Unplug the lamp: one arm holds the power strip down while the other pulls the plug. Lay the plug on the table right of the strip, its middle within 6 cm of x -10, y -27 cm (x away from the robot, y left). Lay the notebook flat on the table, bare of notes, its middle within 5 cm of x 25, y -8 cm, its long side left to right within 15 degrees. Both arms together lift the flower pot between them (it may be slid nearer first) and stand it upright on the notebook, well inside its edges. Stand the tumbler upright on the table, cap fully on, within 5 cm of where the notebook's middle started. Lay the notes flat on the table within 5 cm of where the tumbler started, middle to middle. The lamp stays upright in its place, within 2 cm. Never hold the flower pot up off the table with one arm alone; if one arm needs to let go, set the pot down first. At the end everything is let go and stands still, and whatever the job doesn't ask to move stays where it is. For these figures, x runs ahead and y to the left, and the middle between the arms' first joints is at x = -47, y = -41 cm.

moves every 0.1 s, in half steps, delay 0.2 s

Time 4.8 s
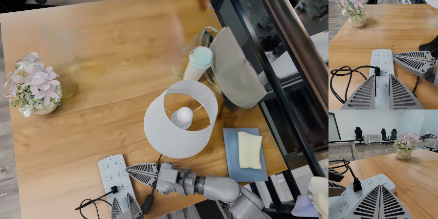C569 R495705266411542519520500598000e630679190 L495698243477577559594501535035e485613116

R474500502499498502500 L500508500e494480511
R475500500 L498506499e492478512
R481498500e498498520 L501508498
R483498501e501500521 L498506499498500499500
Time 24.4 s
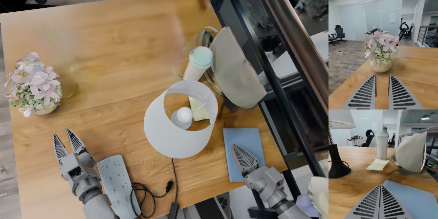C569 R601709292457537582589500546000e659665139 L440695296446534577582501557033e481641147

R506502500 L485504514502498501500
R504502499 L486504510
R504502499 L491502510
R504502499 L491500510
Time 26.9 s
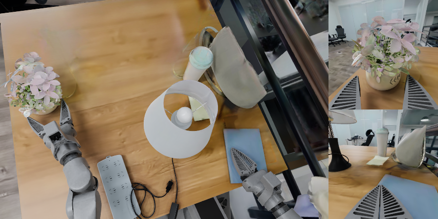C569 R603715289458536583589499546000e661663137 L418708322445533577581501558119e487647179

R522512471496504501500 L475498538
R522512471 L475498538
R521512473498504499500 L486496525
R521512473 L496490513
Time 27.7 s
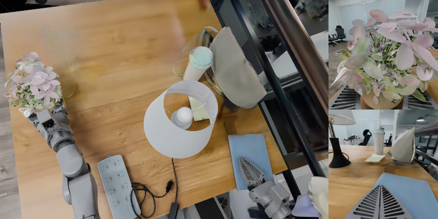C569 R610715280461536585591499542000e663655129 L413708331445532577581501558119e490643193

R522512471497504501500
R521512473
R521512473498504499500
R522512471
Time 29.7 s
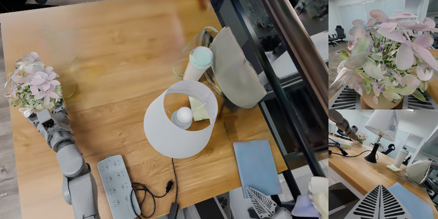C569 R610710251437522575562455565000e684640124 L413708331445532577581501558119e490643193

R488500479511486491500
R491502482509488492500
R489502482511486491500
R490500484511486491500
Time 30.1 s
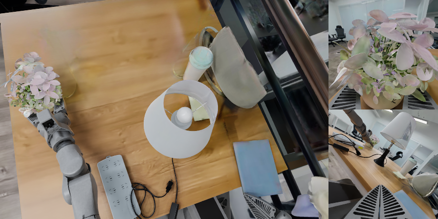C569 R607710246430521569549444567000e688641127 L413708331445532577581501558119e490643193

R492500487509490492500e499504502
R495500490506494496500e494502498
R495502490503494497500
R493502489504492495500
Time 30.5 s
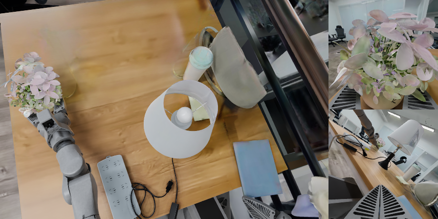C569 R606709244427520565542438566000e690641128 L413708331445532577581501558119e490643193

R491502489506492494500
R491500489506492494500
R496498494503496497500
hold
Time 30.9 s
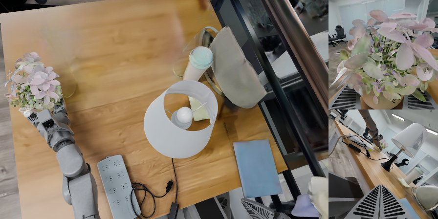C569 R605710242424521562536434566000e690641128 L413708331445532577581501558119e490643193

hold
hold
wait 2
R498506499510498495500 L500500500500500500460
R500510500518496489500 L500500500500500500460
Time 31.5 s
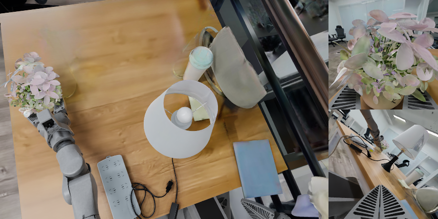C569 R604709242424521562535434566000e690642128 L413708331445532577581501558119e490643193

R501512504526496485500 L500500500500500500460
R502512507531496481500 L500500500500500500460
R502512507533496481500 L507502483500500500460
R503514509533498481500 L515504467
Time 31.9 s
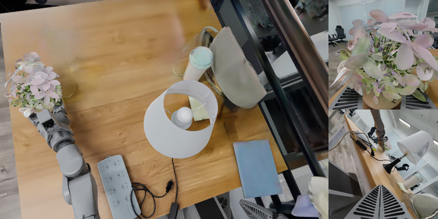C569 R604712240424518562524420554000e688644129 L413708331445532577581501558107e489644191

R503516509531498481500 L503504446500508500490
R501514509531498483500 L489506436500514500490
R499512508531496483500 L479506428499514502490
R499514508531496481500 L481506429500514500490
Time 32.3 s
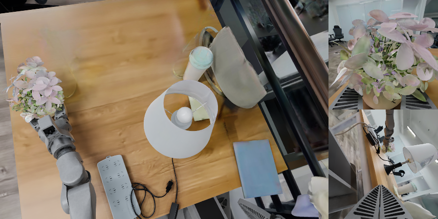C569 R604715241424514563511407534000e686647129 L414708323449532580584500554107e486645181

R500514506533498481500 L485506428500514500490
R498514506533498483500 L487506424497512501490
R515510513523506486500 L492506426497514501490
R531504521513516492500 L496506427498514499490
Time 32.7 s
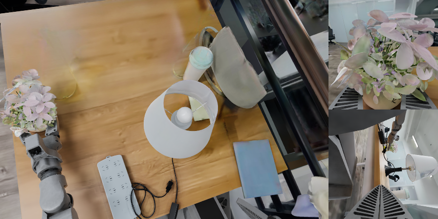C569 R604718241424510564496401512000e683649130 L412708310457532584589500545107e482643168

R542502520506526496500 L498506428500514500490
R548504520501530498500 L502506427499514502490
R552502521499534502500 L503506432497512501490
R552500521499536502500 L504506434498512499490
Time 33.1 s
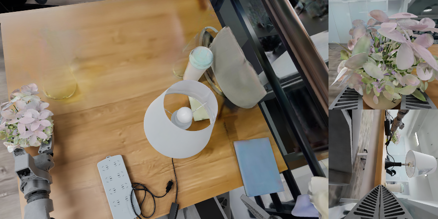C569 R611718246433509573493400506000e679648127 L412708298465532588593500537107e480640158

R555500520499536502500 L503506459498508499490e500496473
R556500520499536502500 L499506483
R557500518499536502500 L501506496
R558500517499536502500
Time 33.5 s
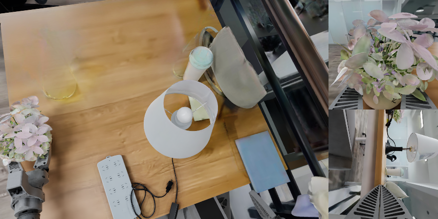C569 R623718250454509588494400507000e667645122 L412708289471532590595500531107e479637151

R558502515499534502500
R560502511499532502500e473490493
R556500510499526502500e493494496
R553502511500520500500
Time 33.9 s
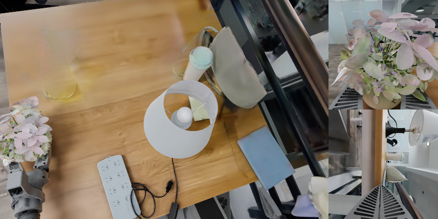C569 R632718253472509596496400508000e659643120 L412708289471532590595500531106e479637151

R532500485500516500500
R514500464501514503500
R502504467499508502500e511486493
R507504473500508500500e519490493
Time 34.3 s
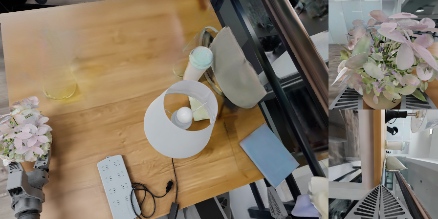C569 R641718251486508599498400508000e657641119 L412708289471532590595500531106e479637151

R515500473502510501500
R514504475499510502500
R511504478499510502500
R506502487499506502500e513498498
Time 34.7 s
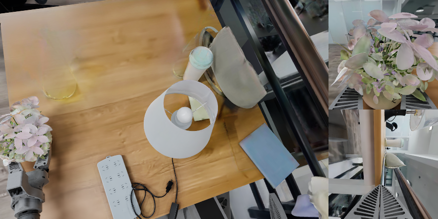C569 R642718246491507599498400507000e657639118 L412708289471532590595500531106e479637151

R510504495499506502500e521500500
R513502500
R511500499500506500500
R511500499500508500500
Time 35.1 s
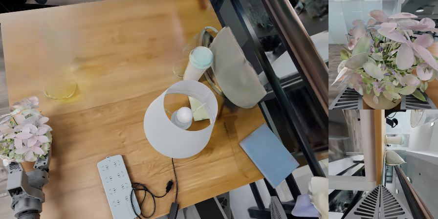C569 R644718245495507600499400507000e657638117 L412708289471532590595500531106e479637151

R513500500499508502500
R513502500499506502500e512502502
R509502499e516504501
hold
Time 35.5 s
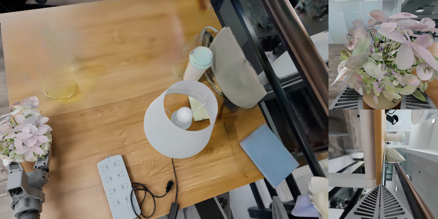C569 R646718244499508600499400508000e657638117 L412708289471532590595500531106e479637151

hold
hold
hold
hold
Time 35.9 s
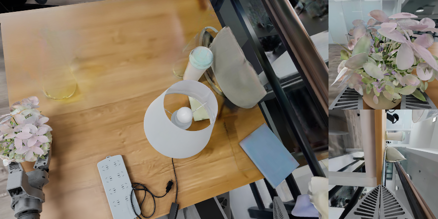C569 R647718244499508600499400508000e659638117 L412708289471532590595500531106e479637151

hold
hold
R497500522502500501540
R496500545504500499540
R497502535503500499532
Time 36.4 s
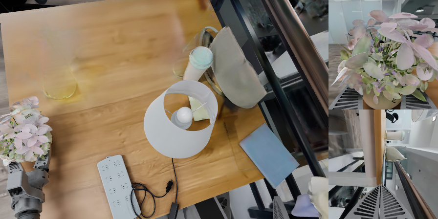C569 R646718246499507600499400507011e658639118 L412708289471532590595500531106e479637151

R500500532503500499510
R500502534
R499500535503498499500
R500498525e511518512
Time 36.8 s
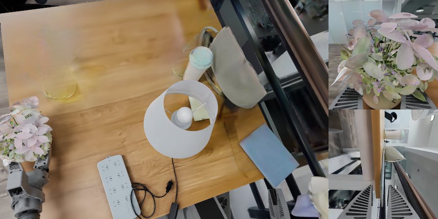C569 R645718253500505600500400505042e658643120 L412708289471532590595500531106e479637151

R500500521503498499500
R500502519
R499502516
R501502515502500501500
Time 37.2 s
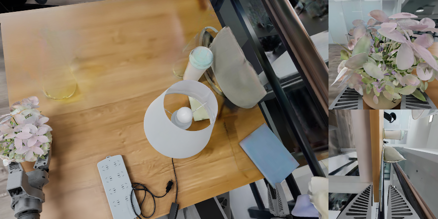C569 R645718257498503600499400503042e659646122 L412708289471532590595500531106e479637151

R502500513
R502500513
R502502513
R502502513
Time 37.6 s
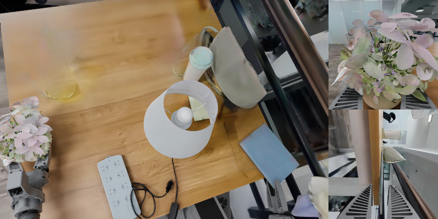C569 R645718259498503600500400503042e659648123 L412708289471532590595500531106e479637151

R504502508
R503500503
R504500501
hold
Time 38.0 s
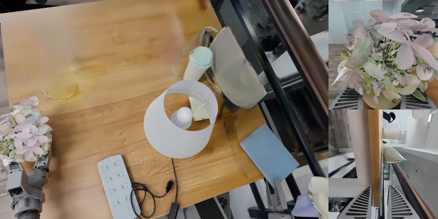C569 R645718261499502600500400502042e659649124 L412708289471532590595500531106e479637151

R504502501
R504502501
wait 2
R502502501501500498460
R500500500501500498460
R500500500500500500476
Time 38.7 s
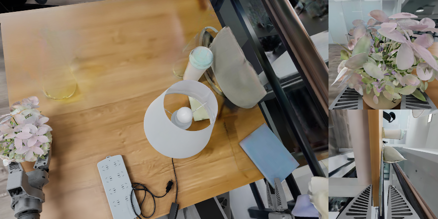C569 R645718261499502600500400502023e659649124 L412708289471532590595500531106e479637151

R500500500500500500492
R500500500500500500492
R500498500500500500492
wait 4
R491474501500496500492
R484448505498490499492
R456434500498478499492
